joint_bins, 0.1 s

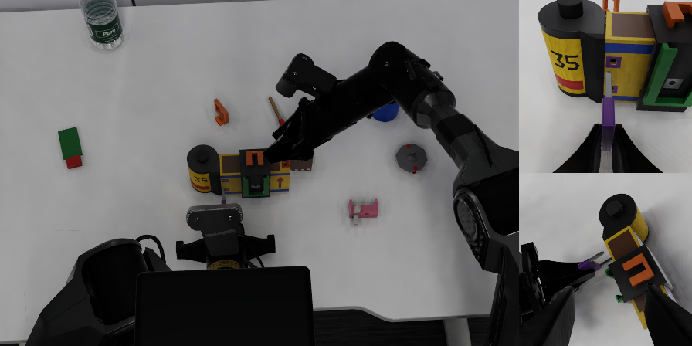R joints 19 113 -83 48 65 -62, 346 -37 152, -7 71 -70, 83 -35 -44, 47. L joints -70 119 -43 -83 -55 21, 283 47 37, 86 2 -51, 2 -100 0, 6. Camera -193 17 1144, 45 -2 -89, -5 -100 0

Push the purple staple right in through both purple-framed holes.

127 128 129 125 126 115 119 128 128 128 128 128 128 0
